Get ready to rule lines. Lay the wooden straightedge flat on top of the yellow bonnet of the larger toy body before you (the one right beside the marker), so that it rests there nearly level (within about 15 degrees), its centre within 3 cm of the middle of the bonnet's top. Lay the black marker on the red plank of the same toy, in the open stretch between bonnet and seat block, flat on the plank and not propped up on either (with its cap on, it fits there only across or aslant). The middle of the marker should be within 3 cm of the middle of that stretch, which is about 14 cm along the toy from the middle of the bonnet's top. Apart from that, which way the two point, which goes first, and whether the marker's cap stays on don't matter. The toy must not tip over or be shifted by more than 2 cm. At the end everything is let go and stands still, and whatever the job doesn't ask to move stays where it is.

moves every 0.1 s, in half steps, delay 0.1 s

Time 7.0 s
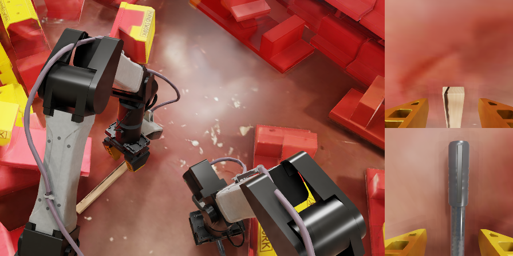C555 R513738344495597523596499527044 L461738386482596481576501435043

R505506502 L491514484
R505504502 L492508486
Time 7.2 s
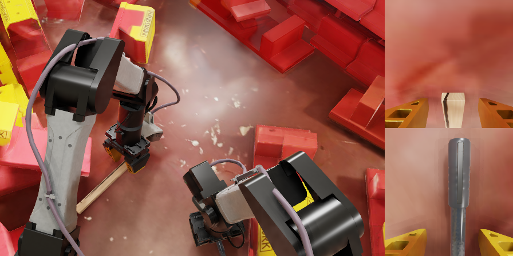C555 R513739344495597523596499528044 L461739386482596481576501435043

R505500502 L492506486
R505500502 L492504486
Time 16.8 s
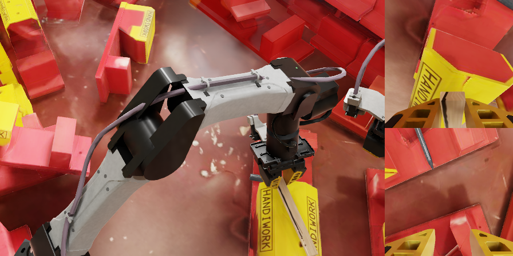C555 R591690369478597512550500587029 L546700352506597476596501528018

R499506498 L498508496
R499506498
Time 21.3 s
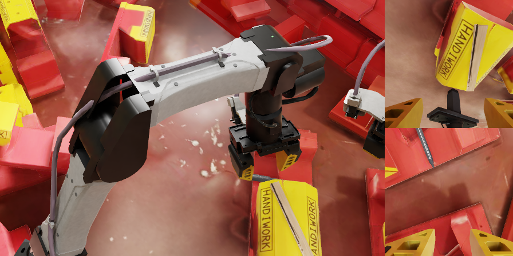C555 R591690369478597512550501587029 L535677346509597475596498528053

hold
hold
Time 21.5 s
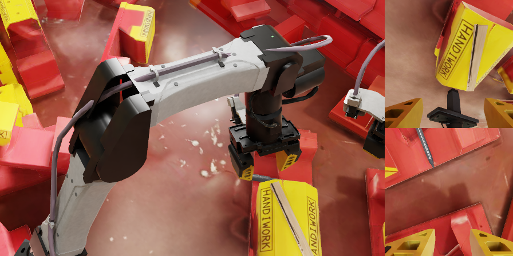C555 R591690369478597512550501587029 L535677346509597475596498528053

hold
hold
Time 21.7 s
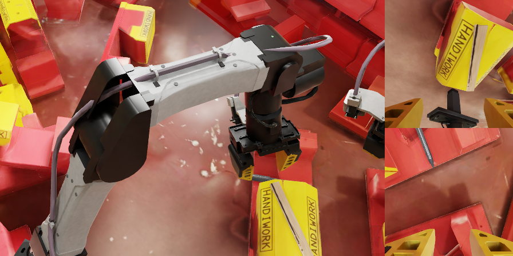C555 R591690369478597512550501587029 L534677346509597475596498528053

hold
hold
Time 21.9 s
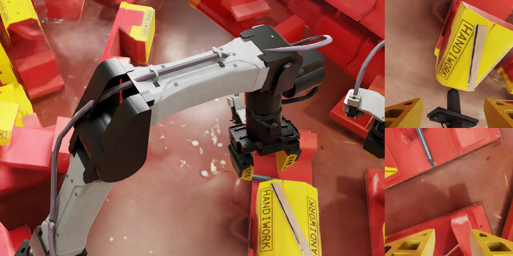C555 R591690369478597512550501587029 L534677346509597475596498528053

hold
hold
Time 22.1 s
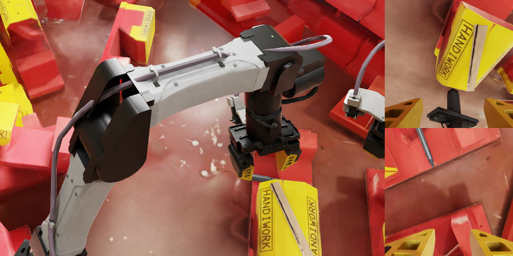C555 R591690369478597512550501587029 L534677346509597475596498528053

hold
hold
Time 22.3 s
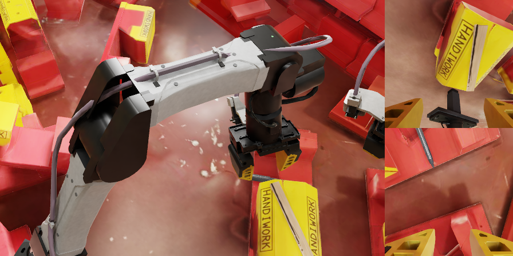C555 R591690369478597512550501587029 L534677346509597475596498528053

done
